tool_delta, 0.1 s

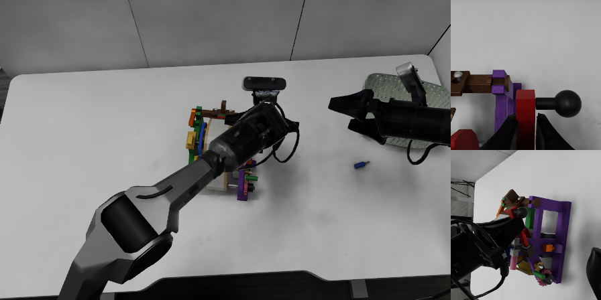R 218 617 367, -75 50 44, 57 82 5, 99. L 62 707 404, 4 86 51, 99 2 -12, 11. Camera 861, -2 90 43, 100 2 0

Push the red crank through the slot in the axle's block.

R500500500500500500501 L494501500499500500489
